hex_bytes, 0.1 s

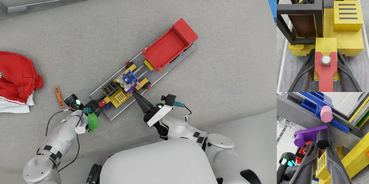R 5 948 79, -65 -1 76, 37 87 33, 10. L -101 974 57, 66 50 56, 64 0 -76, 18. Camera 1023, 1 100 9, 100 -1 0

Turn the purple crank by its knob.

800800800800800800FFF800800800800800800FFF
